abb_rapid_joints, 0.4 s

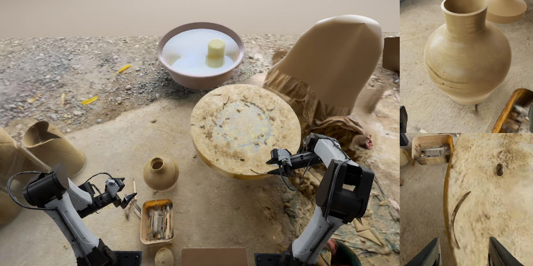R joints -17 123 84 -70 -46 -115, 351 -293 50, 0 76 -65, 100 -1 -1, 40. L joints 34 143 38 34 59 68, 310 343 -127, 62 -62 -49, -71 -71 0, 98. Camera 28 -9 892, 50 1 -87, 2 -100 0
T_ROB_R: MoveAbsJ [-17.4,123.1,83.8,-69.8,-46.2,-114.6], vmax, fine, tool0;
T_ROB_R: g_MoveTo 40.3;
T_ROB_L: MoveAbsJ [33.7,142.9,37.7,34.4,59.1,67.6], vmax, fine, tool0;
T_ROB_L: g_MoveTo 98.2;

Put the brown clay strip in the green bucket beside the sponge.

T_ROB_R: MoveAbsJ [-16.2,123.4,80.5,-65.5,-46.6,-113.1], vmax, fine, tool0;
T_ROB_R: g_MoveTo 39.0;
